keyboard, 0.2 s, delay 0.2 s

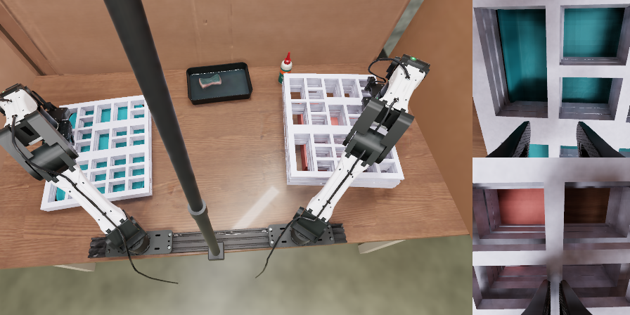R 447 740 534, 2 100 7, 100 -2 -3, 9. L -594 781 472, -4 100 5, 99 3 14, 35. Camera 873, -1 88 47, 100 1 0

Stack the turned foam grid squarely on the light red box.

R> x9 L> d1 x1
